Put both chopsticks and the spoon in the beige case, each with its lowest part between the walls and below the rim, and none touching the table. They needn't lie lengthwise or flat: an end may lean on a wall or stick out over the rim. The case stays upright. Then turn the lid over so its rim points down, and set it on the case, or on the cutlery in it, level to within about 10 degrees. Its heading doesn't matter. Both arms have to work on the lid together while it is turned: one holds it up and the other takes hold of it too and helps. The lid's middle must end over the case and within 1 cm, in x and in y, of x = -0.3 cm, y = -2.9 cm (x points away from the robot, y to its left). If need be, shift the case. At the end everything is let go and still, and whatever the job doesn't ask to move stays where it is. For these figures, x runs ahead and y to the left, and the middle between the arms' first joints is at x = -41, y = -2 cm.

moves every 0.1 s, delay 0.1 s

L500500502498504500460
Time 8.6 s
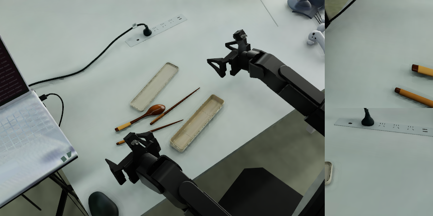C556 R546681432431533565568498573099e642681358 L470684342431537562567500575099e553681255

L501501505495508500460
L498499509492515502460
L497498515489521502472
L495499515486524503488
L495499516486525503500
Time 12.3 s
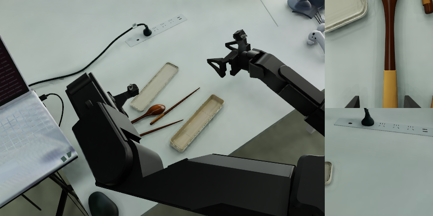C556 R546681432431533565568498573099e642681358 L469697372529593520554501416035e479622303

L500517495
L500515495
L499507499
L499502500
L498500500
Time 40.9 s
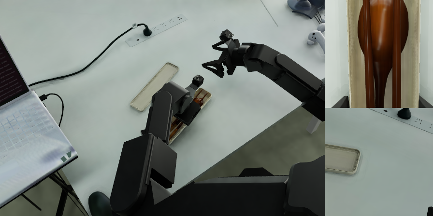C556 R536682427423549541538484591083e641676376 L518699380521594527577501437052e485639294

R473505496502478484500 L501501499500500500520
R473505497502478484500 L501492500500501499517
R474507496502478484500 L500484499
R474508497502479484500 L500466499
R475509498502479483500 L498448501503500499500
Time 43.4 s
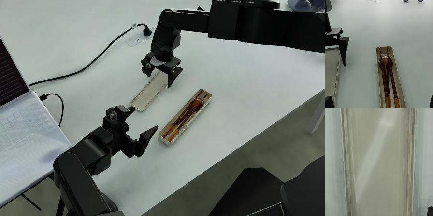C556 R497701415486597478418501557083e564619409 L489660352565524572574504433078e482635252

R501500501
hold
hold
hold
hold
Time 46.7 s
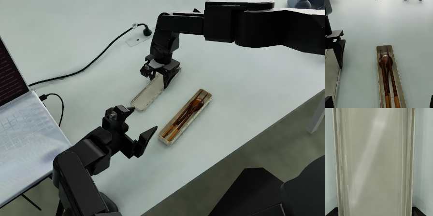C556 R497703414488597478420503560057e559616404 L489660351565525572573505432078e481632251

R500498503
R500498503e501501501
R500498503e502502502
R496497496497502502490
hold
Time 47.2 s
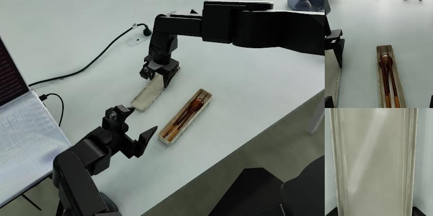C556 R497702415490598481418503558057e558616403 L489660351565525572573505432078e481632251

R500499502
hold
hold
hold
hold
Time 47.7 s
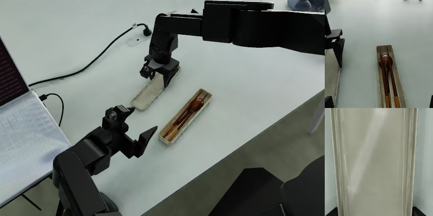C556 R497702415490598481419503558057e559616404 L489660351565525572573505432078e481632251

hold
R500490500
R500480500
R496460499497499505490
R493444496496499506490
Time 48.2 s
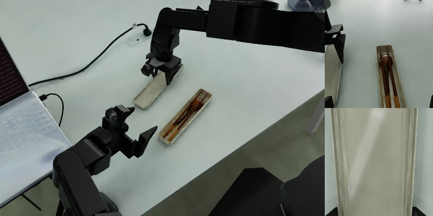C556 R500698416494598481420506559057e565620408 L489660351565525572573505432078e481632251

R490448488491499513490 Le496491499
R494460483486500517490 Le495489499
R505475481482501518490e538526513 L498499497
R509479482481501519490e541522514 L498496499
R513479485484500518490 L502494506505500497500
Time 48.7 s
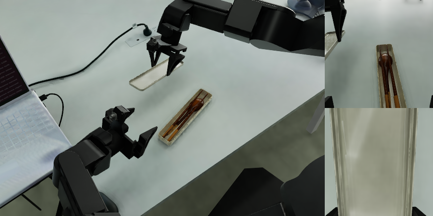C556 R500678408469584455420503561057e584634415 L489660351565525572574504432078e480631252

R508477477481500520490 L504492511508500494500
R507476475480500520490 L507489521513500487500e502513517
R507474476479501520490e528524494 L510489530518500481500e505521527
R508473480479502520490e527523493 L511491534519499480500
R512478484482502518490 L511491534520499479500
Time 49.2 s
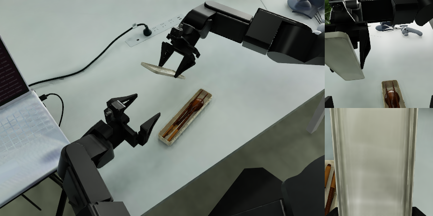C556 R504667397445548432422500562057e598647414 L491652360568496573573507432078e481635259

R509478480481502519490 L510492531519499478500
R508478477481501518490 L508492531518499479500
R502478478485500515490e508516485 L506497523513499485500
R500482484490500511490e506506495 L504500517508499489500
R501491492498499504490 L501503507503499494500
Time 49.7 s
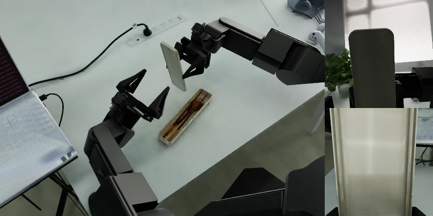C556 R508658390434506425425498566057e607659406 L497645374560451563574506433078e487646275

R501497496 L498505503500498497500
R500499496 L498504500
R500499496 L499504500e498498500
R500499496 L500505500e498498500
R500499496 L501506499
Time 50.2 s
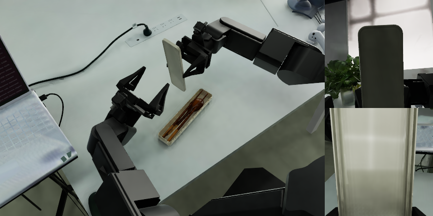C556 R509657389433504426425498567057e608659406 L497645375559450564575505435078e487647277

R500498497 L498503499
R500498498 L498502499
L499502499
hold
hold
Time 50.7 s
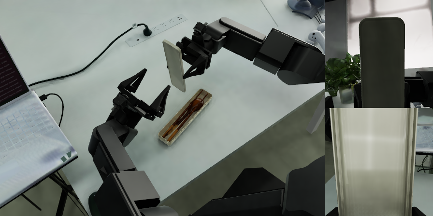C556 R509657388434504425425498566057e608659406 L497646375558450564575504435078e487647277

hold
hold
L504496505
L509493510499500501500
L520487517
Re504491511 L528479523501502501500
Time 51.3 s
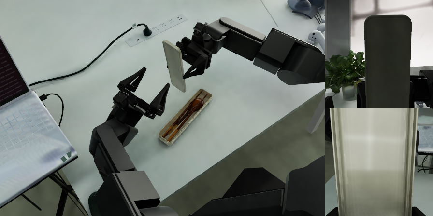C556 R509657388434505425425498566057e608659406 L497646377557452567577502436078e487647277

Re505489514 L530479522502503500500
R502503501504499499490 L525482518503502500500
R497496500 L516487511
R497495499 L512489507
R497496500e501491510 L510492504
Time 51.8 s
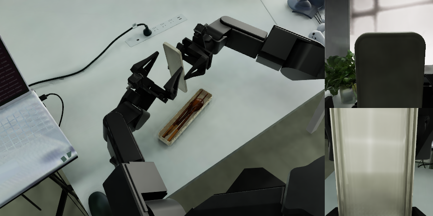C556 R509659389434507425425498566057e610657409 L505640385558453567577503436078e489649281

R498497499e502491510 L508493503
R503504500503499498490 L506494502
R502503503 L506494502
L506494502
R500502499 L505495502
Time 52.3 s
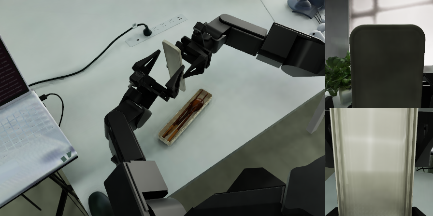C556 R509657389434505425425497566057e610655411 L506639385558453566576503435078e489649282

R501502500 L502497501501501500460
L500498500500500500460
L500500500500500500460
L499499499500500500460
L499500500500500501460
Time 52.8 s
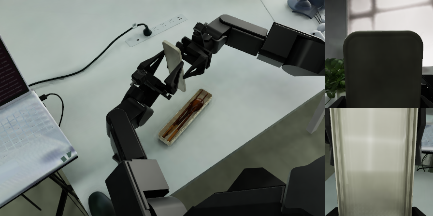C556 R509657389434506425425497566057e610655411 L507639386559452566576503435057e489649283

L499500500500500500460
R499500499497500503490 L500500501497500502490
R498499498494499505490 L501501501494500505490
R495498497490500508490 L501498501491500508490
R492497494487501511490e492507490 L500498500488500511490
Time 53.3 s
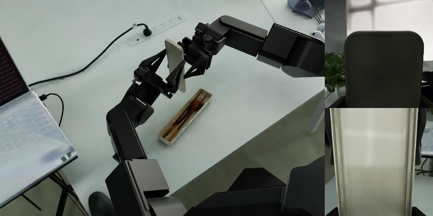C556 R509657389434497425425496566057e609656410 L509638387561461569576503435057e488647282

R492496493484501512490e492504493 L500498500487500512490
R495500494486499511490 L502501501486500514490
R494501496486500510490 L501502501486500513490
R493499493486500510490 L499502498486500512490
R495500495489500508490e490497500 L499504498489500510490
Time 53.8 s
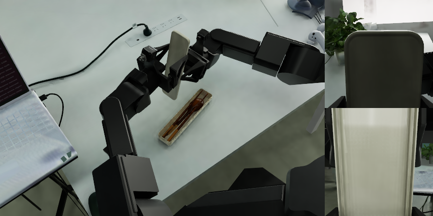C556 R507655386438465429426496567057e606658406 L511637389566489574575503434057e482639280

R496502496492500505490e492495503 L498504498492500508490
R497503497496499501490 L498504499495500504490
R497502501 L497502499
R498501501500499499518 L497502499
R498502500500499499518 L497503499
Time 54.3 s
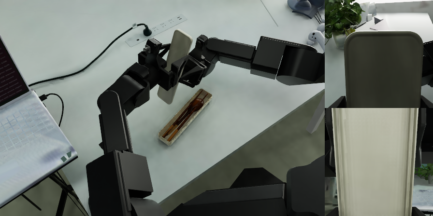C556 R506655385441454433426496567057e604658406 L511637389567500574574503433057e479635279

R498501500500500499516 L497503499
R497502502 L497502499
R498500502 L496501499
R499500502 L497500500
hold
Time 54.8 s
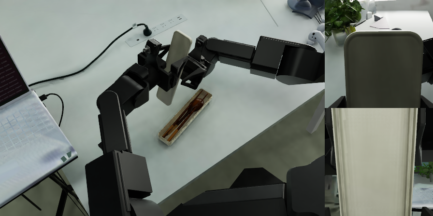C556 R506656384441455433426497567073e604657406 L511638389567502574574503433057e479634279

R506500508
R512500515
R525501531 L502504500497499502490
R535502543503501498500 L504509500494499505490
R541503549507501495500 L511516499489501510490
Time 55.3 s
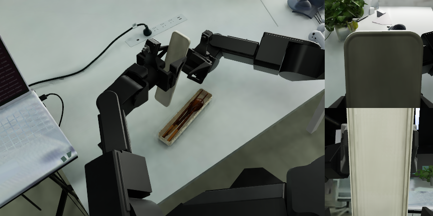C556 R512655392442453434426497567073e608655410 L510640389565507576576502435057e479633279

R543503547509500493500e536467535 L515520500485501513490
R544502545511500491500e536461535 L519523499484501515490e498494507
R545502545513499489500 L520526498482502516490e499496510
R543500541513499490500 L523526499482502515490
R539500537512499491500 L524524503483502516490
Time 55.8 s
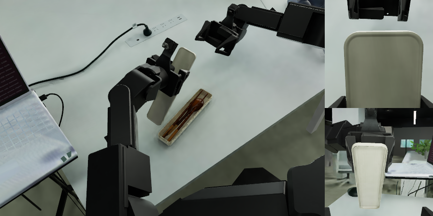C556 R536656420435476428426497568073e625637426 L513658389553553567578500438057e477629283

R529501526508499493500 L529521503483503515490
R520501518506499494500e509471513 L529523503482503515490
R510503506503499497500e503480509 L527525502482503515490
R504504501 L526525503482503515490
R503505499 L525524503483503514490
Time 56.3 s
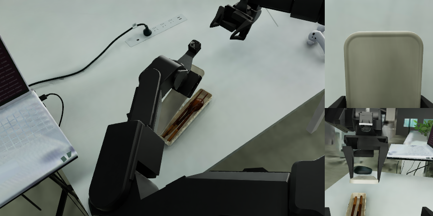C556 R545655428435486425425496566073e630625432 L520673389531586540579500438057e479627296

R502504499 L523524505483502514490
R502503500 L515529504487501511490
R502503500e499491503 L511532505492501507490
R502503500e499490504 L503531501496500504490
R503502501 L502528500
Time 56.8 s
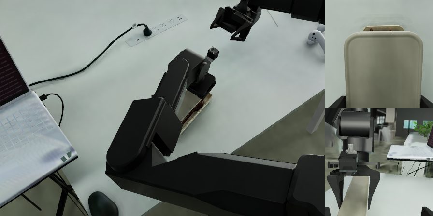C556 R545656427435486425425497566073e630624432 L526684390517596522577501437057e484627310

L505519498
L508512497
L509505500
L508504500
L508504500
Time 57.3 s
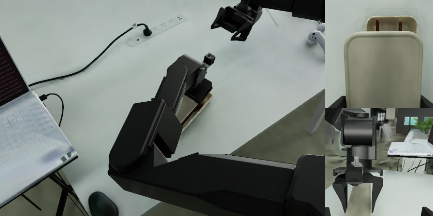C556 R546656428435487425425497566073e630623433 L525689390515597521578501438057e485628310

L508504500
L507504500
L504502500
hold
hold
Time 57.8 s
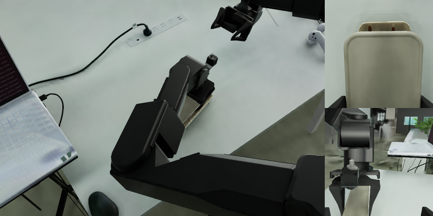C556 R546656428435487425425497566073e630623433 L527690390516596521577501437057e486630311

hold
L502507501499499500490
L503514501
L504516500
L502515498
L499511500
L499510500
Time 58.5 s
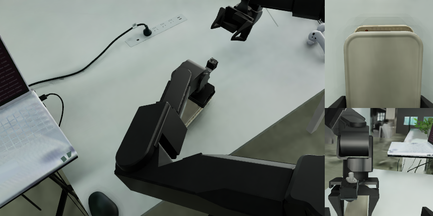C556 R546656428435487425425497566073e630623433 L528695391516597521578500438057e487632311

L500507499
L501504498
hold
hold
L500501499500500500516
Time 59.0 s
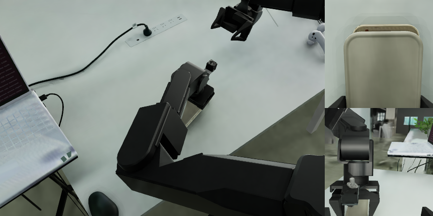C556 R546656428435487425425497566073e630623433 L528697391516597521578500438057e488632312

L500501499500499500516
L500500499500500500514
hold
hold
hold
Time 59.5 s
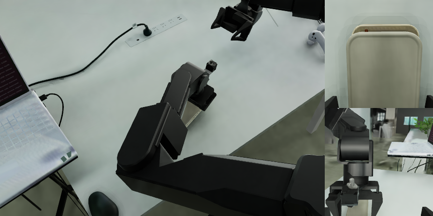C556 R546656428435487425425497566073e630623433 L528697391516597521578500438070e488632312

hold
L499491500
L500482500
L500463502
L498449503
L493449508504499500500
L494459508504499500500
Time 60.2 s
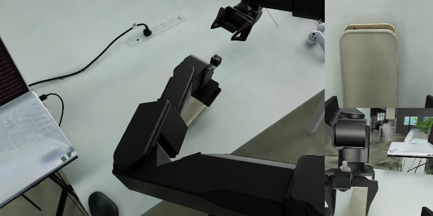C556 R546656428435487425425497566073e630623433 L529684390516597519578499437070e486629311

L498479503e493483501
L497488502e494486501
L493492501
L495494500
L497495500
